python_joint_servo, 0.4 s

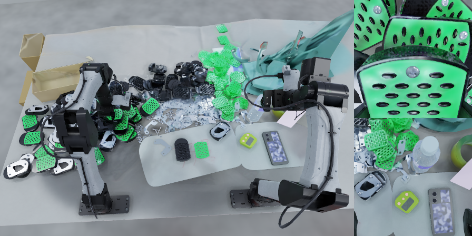R joints -13 76 98 -83 -7 -11, 276 -350 309, 49 1 -87, 0 -100 -1, 98. L joints -3 122 110 -90 1 83, 362 289 113, -21 -1 -98, -98 -8 21, 65. Camera -103 11 924, 47 -1 -88, -4 -100 -1
right.servo_j([-0.224, 1.328, 1.709, -1.448, -0.118, -0.183])
right.gripper.move(0.098)
left.servo_j([-0.047, 2.134, 1.924, -1.570, 0.020, 1.445])
left.gripper.move(0.065)

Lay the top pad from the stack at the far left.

left.servo_j([-0.048, 2.018, 1.930, -1.573, 0.019, 1.444])
left.gripper.move(0.052)
